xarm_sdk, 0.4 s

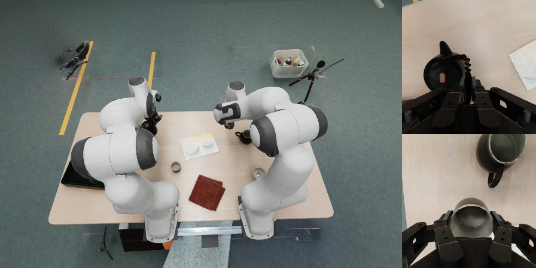R 470 -143 116, -1 0 -100, -100 -1 1, 54. L 449 292 188, -2 -1 -100, -29 -96 2, 8. Camera -175 28 1186, 48 0 -88, -3 -100 -2
right.set_servo_cartesian([469.9, -142.7, 116.0, 179.3, 0.1, -89.4])
right.set_gripper_position(535)
left.set_servo_cartesian([448.7, 291.8, 187.8, 179.0, 1.0, -16.9])
left.set_gripper_position(82)

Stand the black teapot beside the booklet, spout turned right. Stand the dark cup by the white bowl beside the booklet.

right.set_servo_cartesian([360.5, -54.5, 124.6, 180.1, -0.1, -89.7])
right.set_gripper_position(139)
left.set_servo_cartesian([317.4, 261.9, 201.9, 170.2, -1.1, -64.7])
left.set_gripper_position(5)
